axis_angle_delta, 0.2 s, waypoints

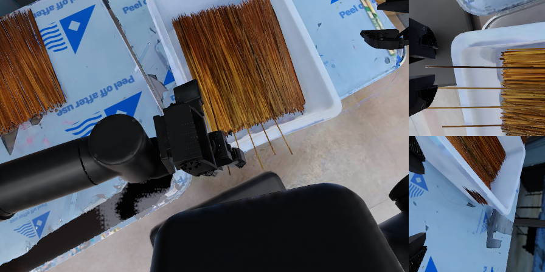R 370 -546 187, 70 40 -59, 48 -88 -4, 82. L 194 -57 181, -24 -25 -94, -17 -94 29, 24. Camera 166 13 823, 18 -9 -98, -44 -90 0

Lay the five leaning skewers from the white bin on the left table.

left position: -0.3 -0.5 -1.6; rotation: 0.20 0.98 -0.06 0.6; gripper: 2.1
